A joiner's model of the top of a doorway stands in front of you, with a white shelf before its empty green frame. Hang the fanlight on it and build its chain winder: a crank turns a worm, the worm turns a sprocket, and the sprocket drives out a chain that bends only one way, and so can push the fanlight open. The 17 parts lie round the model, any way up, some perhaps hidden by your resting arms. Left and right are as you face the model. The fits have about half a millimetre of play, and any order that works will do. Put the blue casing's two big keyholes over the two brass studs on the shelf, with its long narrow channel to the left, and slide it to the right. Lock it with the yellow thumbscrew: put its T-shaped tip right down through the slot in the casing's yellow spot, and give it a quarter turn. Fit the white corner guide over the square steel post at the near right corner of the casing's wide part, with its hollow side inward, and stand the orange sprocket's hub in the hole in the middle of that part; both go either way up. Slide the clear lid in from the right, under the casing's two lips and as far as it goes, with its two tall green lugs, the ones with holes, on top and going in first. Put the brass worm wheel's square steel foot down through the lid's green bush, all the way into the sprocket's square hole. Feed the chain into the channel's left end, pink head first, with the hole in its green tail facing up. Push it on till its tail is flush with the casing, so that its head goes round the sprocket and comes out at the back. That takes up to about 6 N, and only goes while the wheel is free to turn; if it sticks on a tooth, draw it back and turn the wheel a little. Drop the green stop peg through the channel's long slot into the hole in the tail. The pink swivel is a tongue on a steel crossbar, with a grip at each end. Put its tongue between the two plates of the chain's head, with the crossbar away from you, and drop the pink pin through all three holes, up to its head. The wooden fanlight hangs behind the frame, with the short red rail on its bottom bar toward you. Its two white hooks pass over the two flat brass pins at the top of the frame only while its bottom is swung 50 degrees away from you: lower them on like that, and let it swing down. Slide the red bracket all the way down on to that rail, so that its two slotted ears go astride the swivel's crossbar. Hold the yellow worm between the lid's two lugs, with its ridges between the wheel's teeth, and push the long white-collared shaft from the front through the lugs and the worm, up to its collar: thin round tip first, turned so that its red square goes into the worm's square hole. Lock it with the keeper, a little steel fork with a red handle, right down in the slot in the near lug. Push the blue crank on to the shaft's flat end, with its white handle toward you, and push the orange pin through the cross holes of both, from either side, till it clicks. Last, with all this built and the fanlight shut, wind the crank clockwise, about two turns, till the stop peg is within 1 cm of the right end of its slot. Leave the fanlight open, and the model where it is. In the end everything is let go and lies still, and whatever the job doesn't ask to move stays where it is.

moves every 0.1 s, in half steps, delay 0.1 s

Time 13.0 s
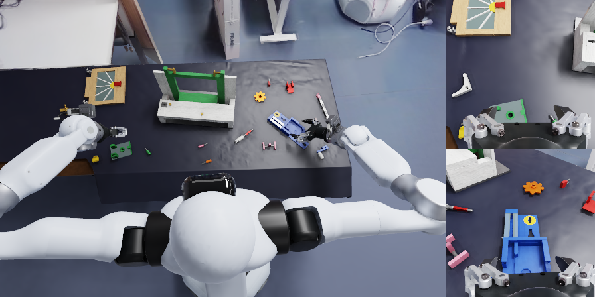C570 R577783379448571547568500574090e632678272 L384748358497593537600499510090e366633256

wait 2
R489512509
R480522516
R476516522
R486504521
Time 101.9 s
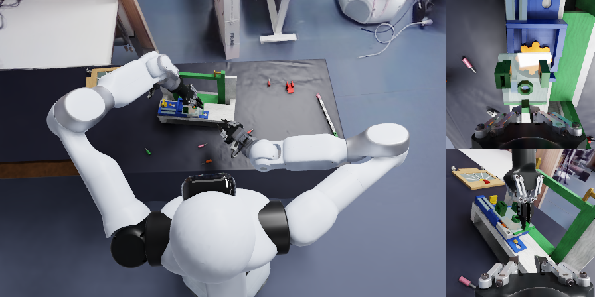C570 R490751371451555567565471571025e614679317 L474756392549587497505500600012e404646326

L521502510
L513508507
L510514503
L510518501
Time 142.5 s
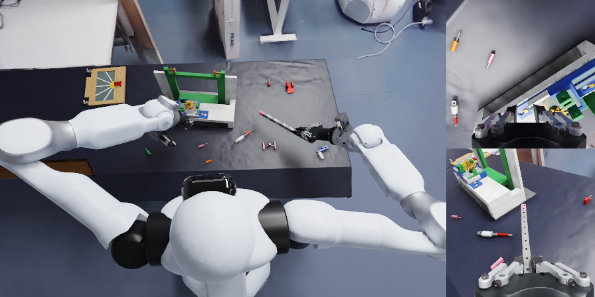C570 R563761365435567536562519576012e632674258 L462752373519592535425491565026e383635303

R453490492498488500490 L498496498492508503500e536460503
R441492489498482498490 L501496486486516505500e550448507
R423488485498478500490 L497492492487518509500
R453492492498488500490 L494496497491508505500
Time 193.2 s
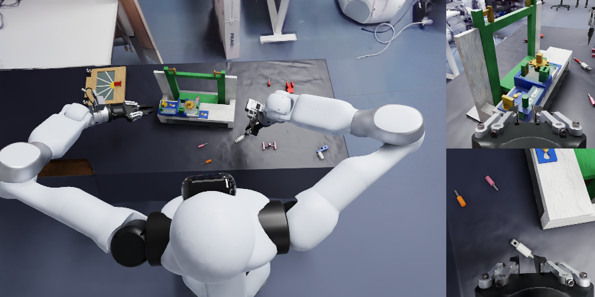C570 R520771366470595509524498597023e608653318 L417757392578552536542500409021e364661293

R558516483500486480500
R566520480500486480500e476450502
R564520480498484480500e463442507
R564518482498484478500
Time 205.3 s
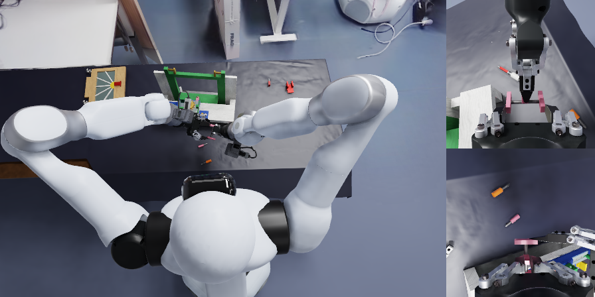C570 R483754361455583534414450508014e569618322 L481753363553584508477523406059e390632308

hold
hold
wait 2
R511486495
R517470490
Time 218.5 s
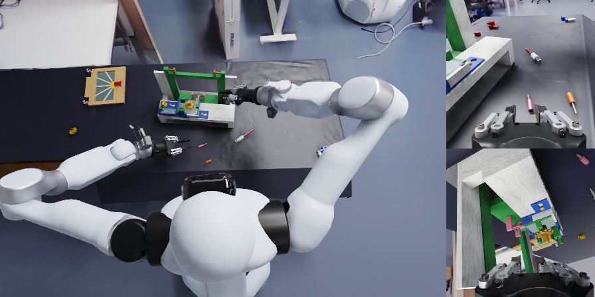C570 R490741400420549534453482413019e584633327 L457779359579553530532506406030e358679281

L499518494494498495500
L499518494494498495500e508496521
L501518494494498495500e508494523
L498518496494498497500
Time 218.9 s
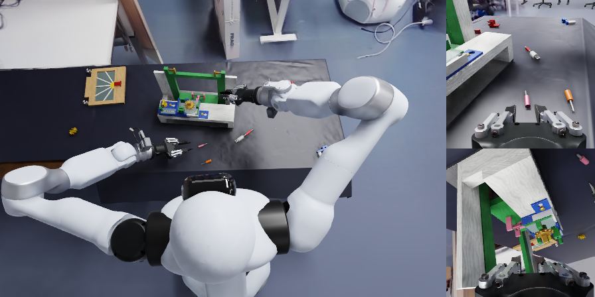C570 R490741400420549534453482413019e584633327 L457783358581551529534501406030e359680284

L498510500
L500506498
hold
hold
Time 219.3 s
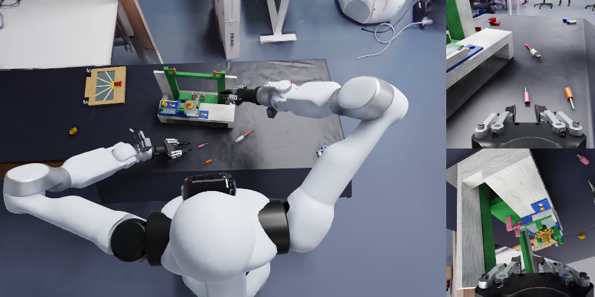C570 R490741400420549534453482413019e584633327 L457784358581551529535499406030e360680286

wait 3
L516508503500494500500
L530516507502488498500
L536516499500490498500
L524510496e512498527
L520506502500498498500e513492531
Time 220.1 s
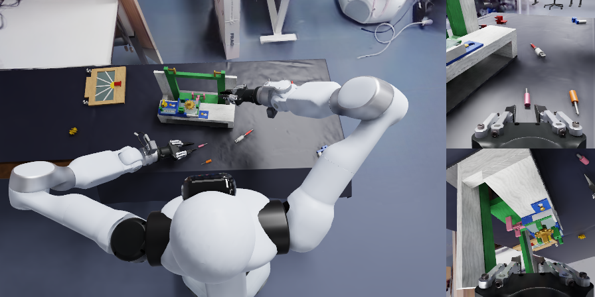C570 R490741400420549534453482413019e584633327 L461788359579550535541499409030e361682289

L516508503502496500500
L514510503
L514508499
L510506501
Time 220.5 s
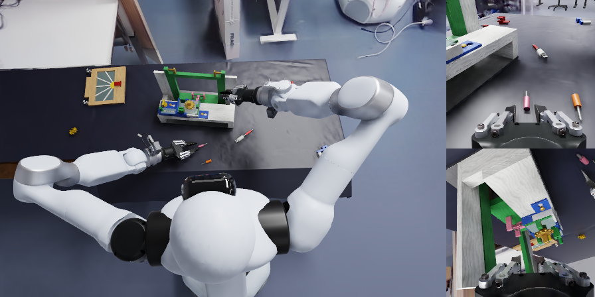C570 R490741400420549534453482413019e584633327 L465789360578550537543500410030e363681294

L510504505e514492525
L509506507e517490530
L508506505
L502504504
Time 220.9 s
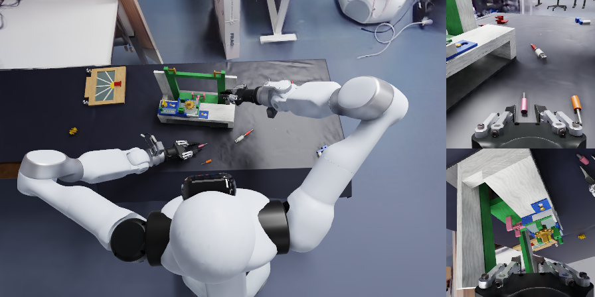C570 R490741400420549534453482413019e584633327 L467791360578550537543500410030e365681297

hold
hold
hold
L500498502500498500470
L500498502500498500471
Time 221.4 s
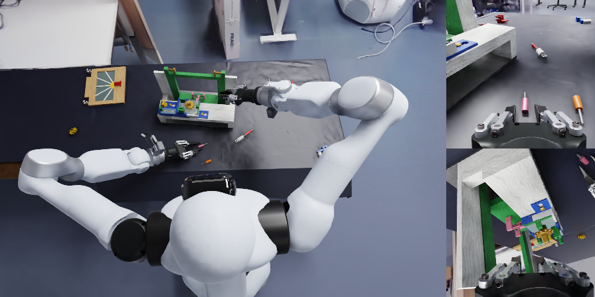C570 R490741400420549534453482413019e584633327 L467791361578550537543500410024e366681298

L500500498500500500482
L498500500500500500491
L498500500500500500491
L498500500500500500491
L500484500
L500468500
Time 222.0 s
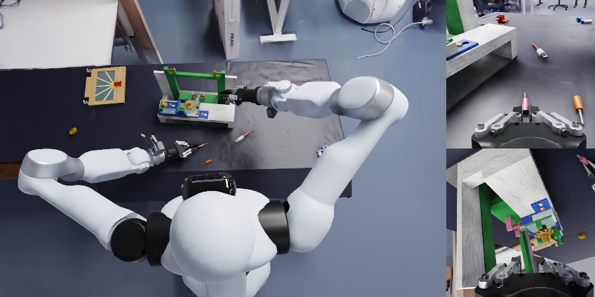C570 R490741400420549534453482413019e584633327 L467790361578550537543500410010e365680297

L502448500
L502440500
L504460500
L504484500
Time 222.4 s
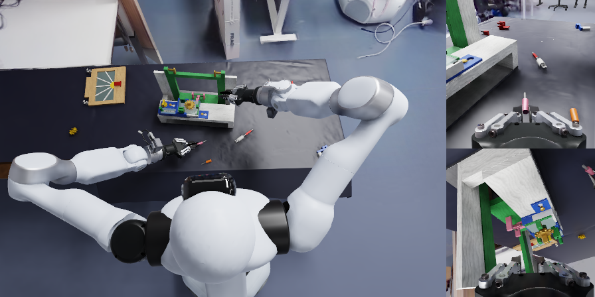C570 R490741400420549534453482413019e584633327 L467780361578550537543500410010e363676293

hold
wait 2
R504504498512490497500 L501476508509502511491
R506508497527480494500 L500452518520506524491
R508514497529478495500 L506434527526510526491
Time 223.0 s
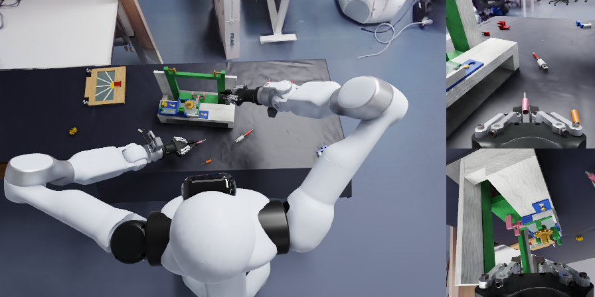C570 R490741399418547532460492409019e585635328 L466777363574555539541509409010e362672291

R509514495529480495500e522528506 L506438527523510528491
R511516495529480495500e534534501 L504444526523510530491
R508510497528480499500 L506444527523512528491
R508510497530480497500 L506450527522512528491
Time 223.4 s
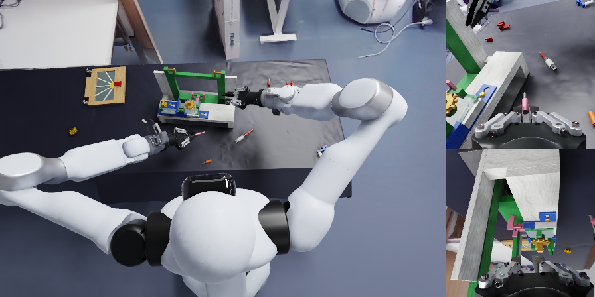C570 R491744398415544529473511404019e587639329 L466767367565562543532529410010e362665289

R513516495531482495500e528534501 L503454530519512530491
R511518493530482497500e540544498 L507458533519514532491
R510510499530482499500 L507458535519516532491
R506510497530482499500 L507464533517516532491
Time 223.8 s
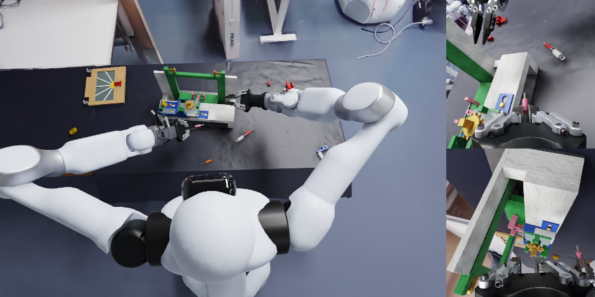C570 R493746396412540526487533407019e592645329 L466759373554570547515547413010e366656292

R508512497532482497500e545552490 L503466536517514532491
R511512495530484499500e556562483 L505470537515516532491
R508506501532484501500 L503472536515516534491
R506506499532484501500 L500474540515516534491
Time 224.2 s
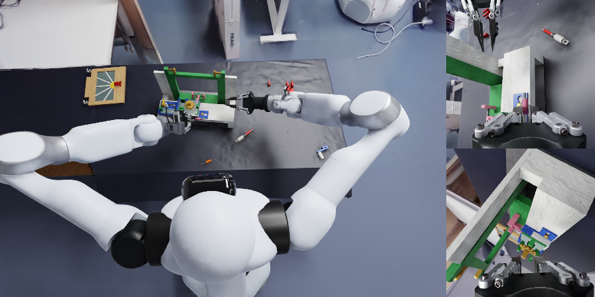C570 R495749394409536522501555416019e599655328 L466753380542576549494557418010e373647299

R506506501532484501500 L502476540513516533491
R504502502518492502500 L500480542511516533491
R501498506 L502482542511518533491
R496496502 L500486542511518535491
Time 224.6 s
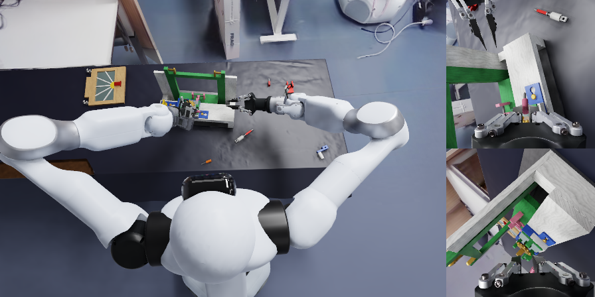C570 R496750394407532520507568427019e606665324 L467749388527581552467558426010e386636307

Re522526484 L498488540509516535491
Re524532480 L498490540507516535491
L496492542505518535491e588454526
L496494540505518535491e588462524
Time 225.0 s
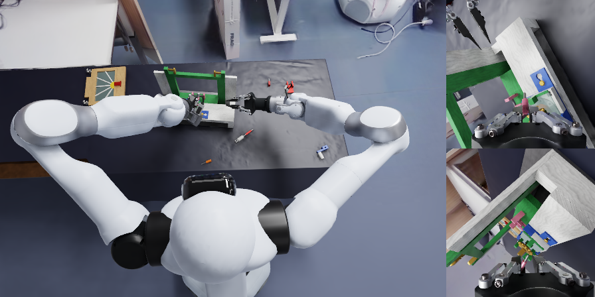C570 R496750394407532521507568427019e608668323 L467748394513584552445550433010e401628313

L496494542505518535491
Re520528482 L498500538501518534491
Re522532480 L498498538501518534491
L499498536501518534491e552508525
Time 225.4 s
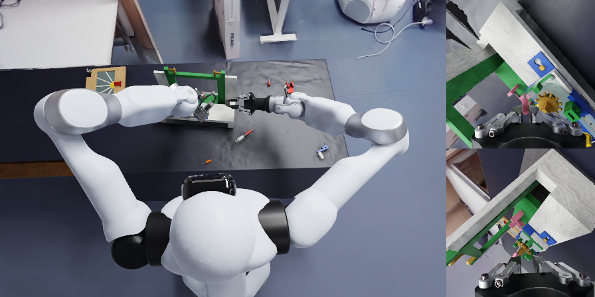C570 R496750394407532520508568427019e609669322 L467748400500585552428536441010e415623317

L499502534499518534491e538518528
L507508531495518532491
Re513524485 L509508531495520532491
Re516526483 L503506530495520532491e538526528
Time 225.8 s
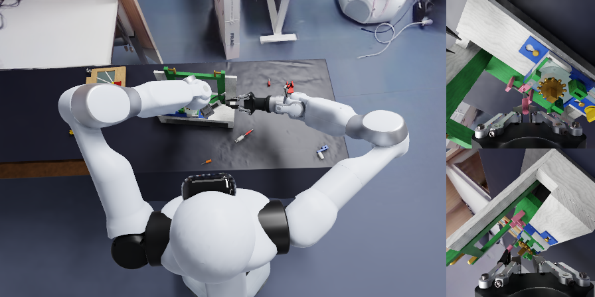C570 R496750394407532520508568427019e610671321 L466749406486585551414515451010e426625321

L497510528493518533491e523536530
L508518517494510518491
L511518509500506504491
L504516502e474532518
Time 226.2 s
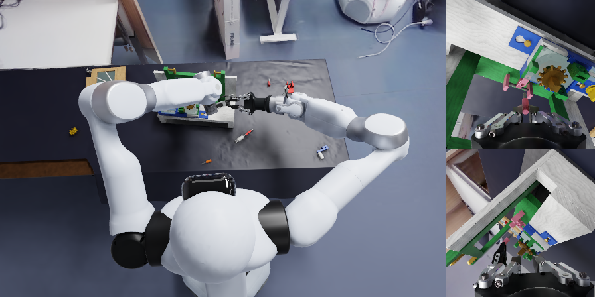C570 R496749394407532521507568427019e612674320 L466751410476583550408498460010e432630326

Re511520487 L500518502500502502491e466540519
Re511522487 L506522497498500500491
L508518501498502502491
L506510505e477534514
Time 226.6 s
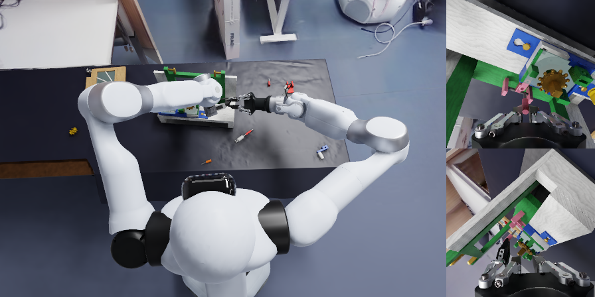C570 R496750394407532521507568427019e613676319 L466755410475583550408496461010e428635329

L504506502e473530512
L506506499
L506500501
hold
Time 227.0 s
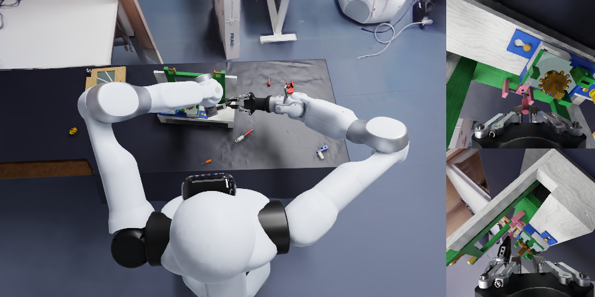C570 R496750394407532520507568427019e613676318 L466756411475583550408495461010e425638330

hold
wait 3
L502500502
L502500502500502500491
L502502502e477524506
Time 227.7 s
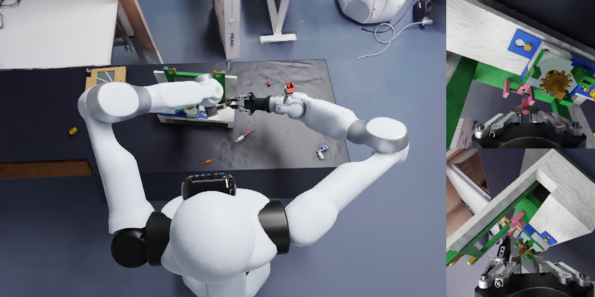C570 R496750394407532521507568427019e613677318 L467756411475583550408495462010e424639330

L502506500e471532509
L505512494
L504508498
L500506500
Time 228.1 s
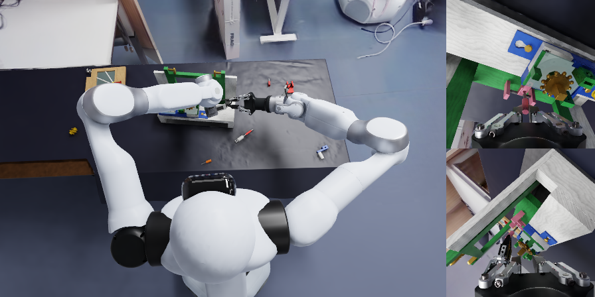C570 R496750394407532521507568427019e613677318 L467757411476583550407495463010e421643331

L500506502e479530506
L500506502e475534508
L502512496
L504510496
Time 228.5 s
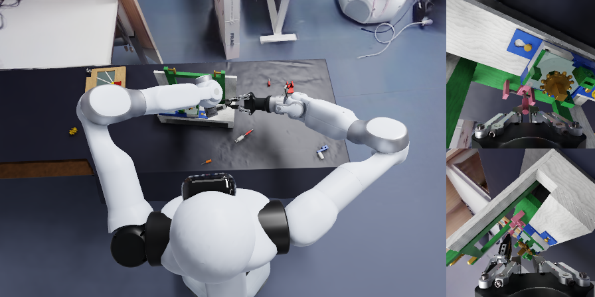C570 R496750394407532521507568427019e613677318 L467758411475583550407495462010e418647332

L500510498
L500510500e486526505
L500514500e483534506
L502518496
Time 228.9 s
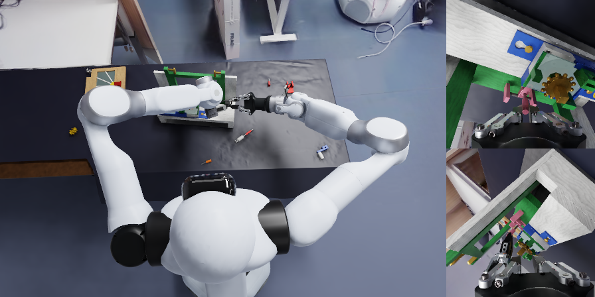C570 R496750394407532521507568427019e613677318 L467758411475582551408495462010e417650333

L500500500500500500491
L500500500
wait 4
L500500500500500502492
L500500500492500497491
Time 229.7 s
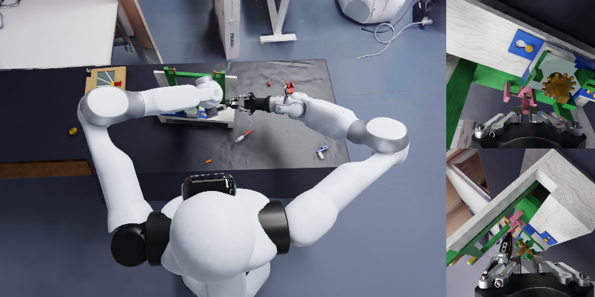C570 R496750394407532521507568427019e613677318 L467758412475582551408495462009e415651333

L498500502487500491491e472518497
L495496508487500487491e462524495
L495498508487498487491
L497498508487498487491
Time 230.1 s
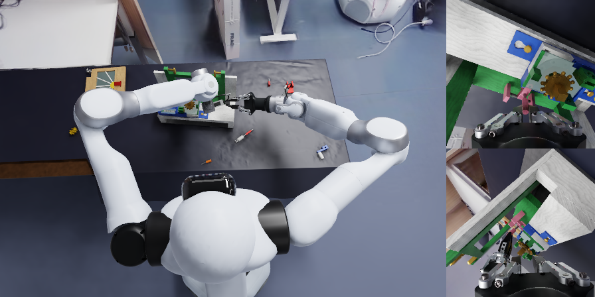C570 R496750394407532521507568427019e613677318 L466759412481589542407498463010e411654332

L497496508487498487491
L495496508487498489491
L495496508487500489491
L497498506493500493491
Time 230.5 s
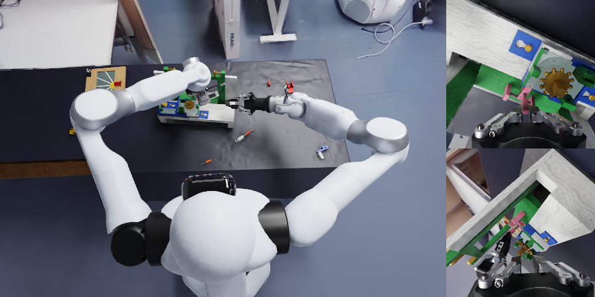C570 R496750394407532521507568427019e613677318 L466759412489594533407502464010e408656332

L498500504
Le494512501
L502502500e494514501
hold
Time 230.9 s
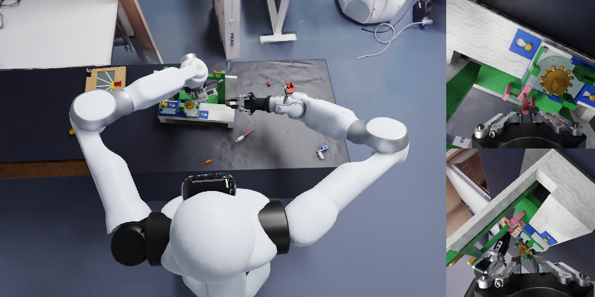C570 R496750394407532521507568427019e613677318 L465759413490594532407502463010e407657332

L500500500
L500500500
L500502500502500500491
L502502500
L502504498502500502491
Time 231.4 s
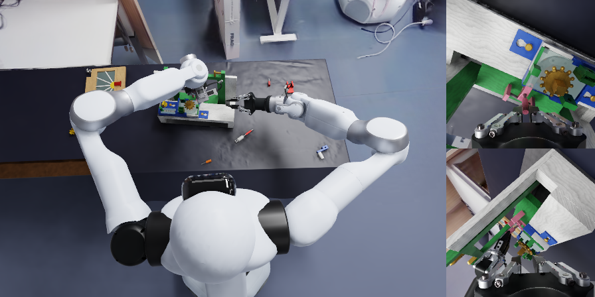C570 R496750394407532521507568427019e613677318 L465759413490594532407503463010e407658332

hold
L502502496
hold
hold
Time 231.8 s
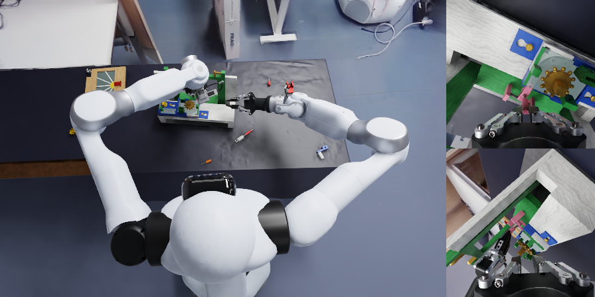C570 R496750394407532521507568427019e613677318 L466760413489594533407502463010e408658332

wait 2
L502500498506500505491
L502500498511500509491
L505502494513502511491
L503500494515502511491
L503500494515502511491
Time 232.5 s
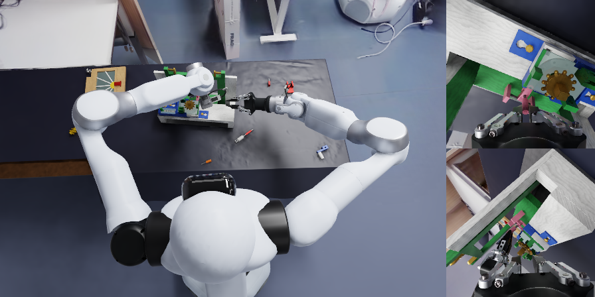C570 R496750394407532521507568427019e613677318 L466760412483590540407500463010e409657332

L503500492513504511491
L503504494507502507491
L500506496e498516504
L500506500e494520503
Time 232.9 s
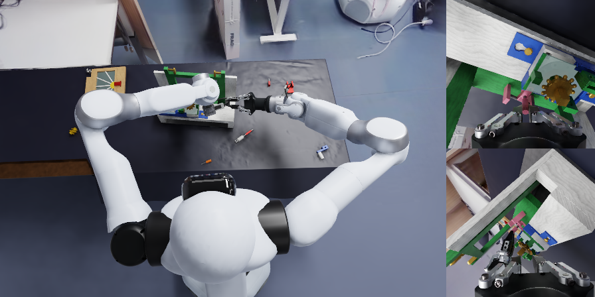C570 R496750394407532521507568427019e613677318 L466760411478585547407497464010e411656333

L500508500
L500506500
L500508500
L500508502
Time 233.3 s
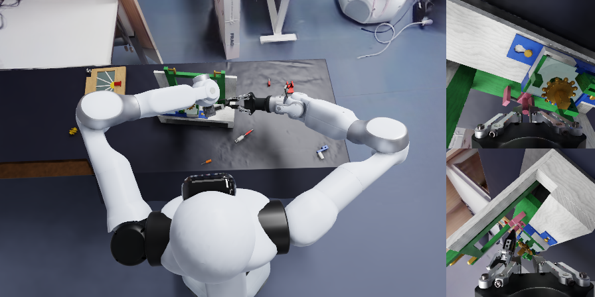C570 R496750394407532521507568427019e613677318 L466762411478585547407496464010e410659333

L500508502
L500504502
L500504500e496514502
L500504500e496514502
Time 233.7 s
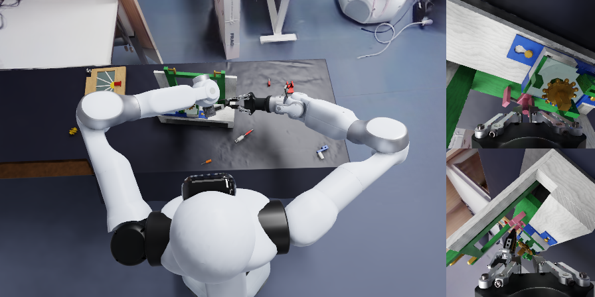C570 R496750394407532521507568427019e613677318 L466762411478585548407496464010e410659333

L500504500
hold
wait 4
L498502500498502502491
hold
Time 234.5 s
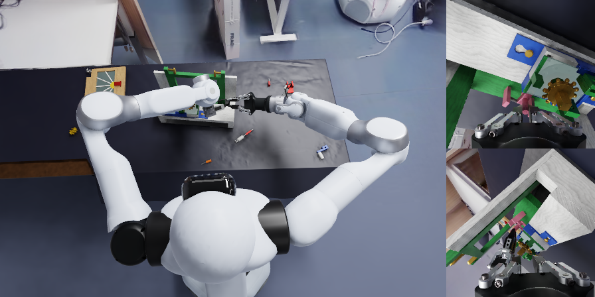C570 R496750394407532521507568427019e613677318 L466762411479585547407496464010e410660334

L496502500500500504491
L496502500500500502514
L496502500500500502511
L496502500500500502508
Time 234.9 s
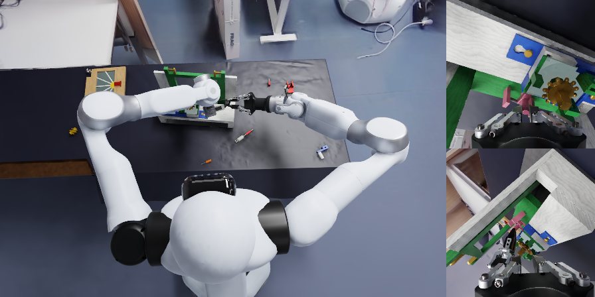C570 R496750394407532521507568427019e613677318 L466762411478585547407495465015e410660334

hold
Le494508499
Le494508499
hold
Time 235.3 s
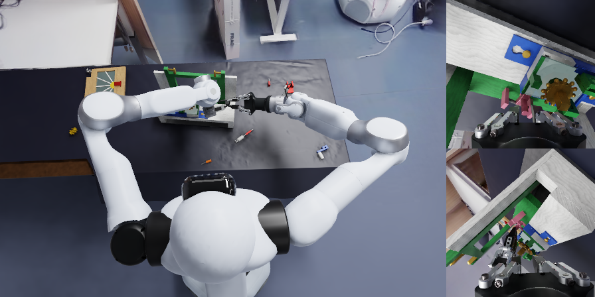C570 R496750394407532521507568427019e613677318 L466763411477585547407494465019e410661334

L502488496
L505478490
L510460481
L512450475
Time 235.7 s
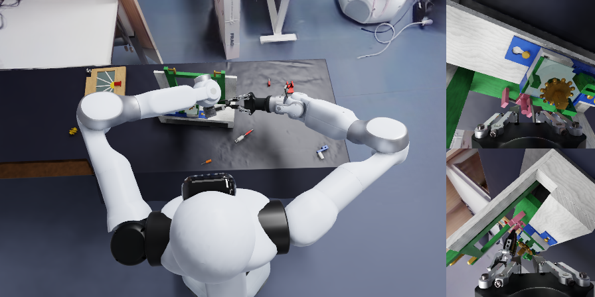C570 R496750394407532521507568427019e613677318 L466760410477585547407494465019e410660333

L511466485
L506488497
hold
hold
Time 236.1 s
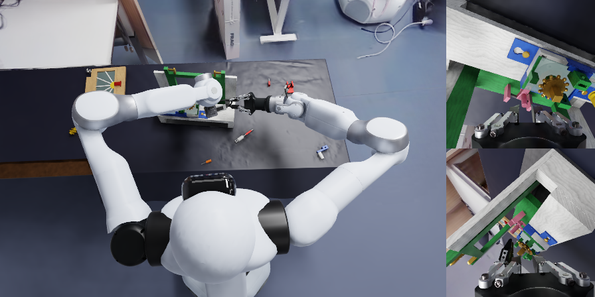C570 R496750394407532521507568427019e613677318 L468755407477585547407494465019e408656332

L488492495497514506500
L477486492495528514500
L467480493496532518500
L467482493496532518500
L465484493496534518500
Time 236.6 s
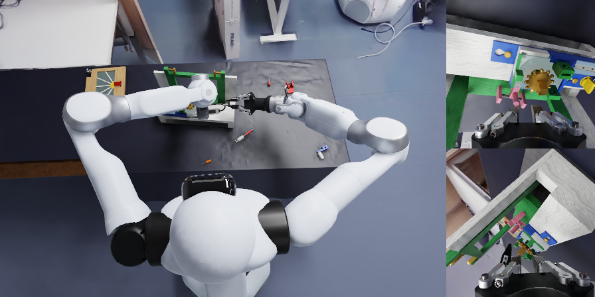C570 R496750394407532521507568427019e613677318 L464753406478585549403485483019e405653329

L464484495496534518500
L462486495494532518500
L460486496494532518500
L458486498496532518500
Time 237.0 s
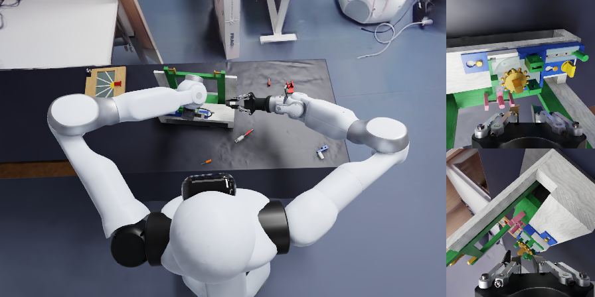C570 R496750394407532521507568427019e613677318 L456750405480584551405471512019e399647324

L458488498496532518500e482466472
L458490498496532520506e488462473
L452486502498532522506
L452492502496532520507
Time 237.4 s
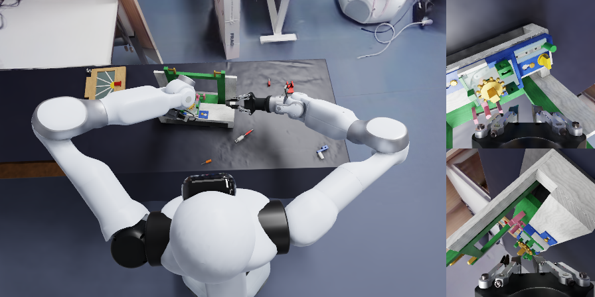C570 R496750394407532521507568427019e613677318 L447748404482582554416459535024e395641318

L452494502496530518500e497460472
L451494504496530518505e509448473
L447490505498532522500
L445496505498530522505
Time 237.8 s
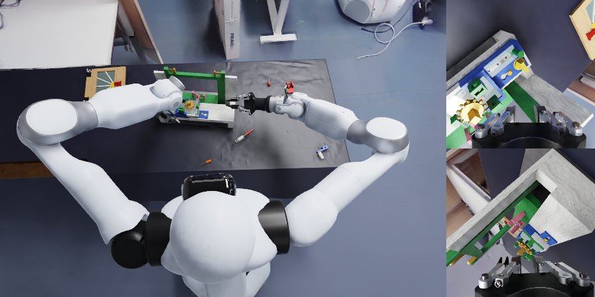C570 R496750394407532521507568427019e613677318 L438746405484581556433449554029e394634313

L447500505496530520500e516458479
L449498505496530520506e532446483
L441492511500530524500
L443498513498530522506
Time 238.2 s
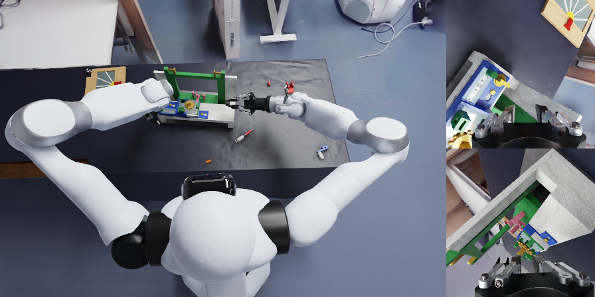C570 R496750394407532521507568427019e613677318 L430747406485581557452444567034e396628310

L447504511498530522500e533466493
L444500515500530522505e538466498
L441502513498530524500
L440504515498528522505
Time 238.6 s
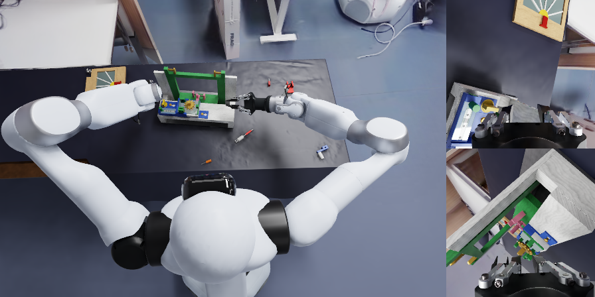C570 R496750394407532521507568427019e613677318 L419748408486579559478439576040e401622308

L446506515498530522500
L446508517498530522505
L444508517498530522500
L444512517498528524506
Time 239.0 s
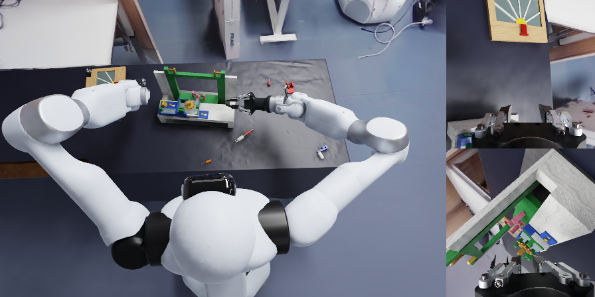C570 R496750394407532521507568427019e613677318 L408749411488578561505439579045e403621309

L446516517498528524500
L450518517498530522505
L446518517498530522500
L446522519500530524500
